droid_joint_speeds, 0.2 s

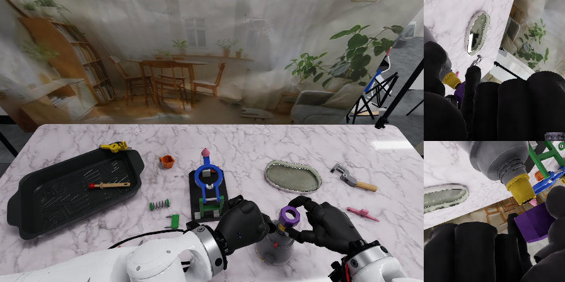R joints -87 -2 25 -128 2 13 -50, 328 -203 178, 22 83 -50, -96 28 4, 39, tips -23 -122 188, -8 -178 199, -24 -135 99, -2 -129 88, 10 -129 84. L joints 60 -54 -11 -124 107 5 -26, 320 -92 196, 38 -20 -91, 53 -75 39, 34, tips -18 134 199, -4 172 191, -23 135 90, -9 132 79, 7 126 76. Camera 96 -11 705, 68 0 -73, 0 -100 1

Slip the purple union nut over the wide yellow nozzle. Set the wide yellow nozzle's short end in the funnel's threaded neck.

[0.00, 0.00, 0.00, 0.00, 0.00, 0.00, 0.00, 0.74, 0.000, 0.000, 0.000, 0.000, 0.000, 0.000, 0.000, 0.000, 0.000, 0.000, 0.000, 0.000, 0.000, 0.000, 0.000, -0.06, 0.16, 0.29, 0.09, 0.61, 0.01, 0.38, 0.64, 0.000, 0.000, 0.000, 0.000, 0.000, 0.000, 0.000, 0.000, 0.000, 0.000, 0.000, 0.000, 0.000, 0.000, 0.000]
